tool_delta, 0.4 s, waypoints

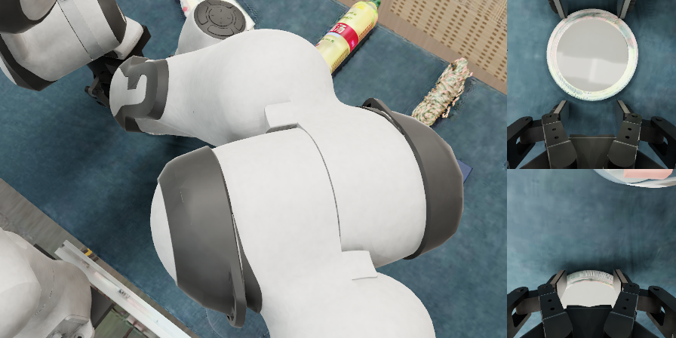R -128 880 508, -26 96 11, -43 -1 -90, 56. L -236 885 560, 18 98 -9, -43 0 -90, 56. Camera 902, 0 91 41, 100 0 0

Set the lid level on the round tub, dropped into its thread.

R517499497501509500499 L497501492501502499500
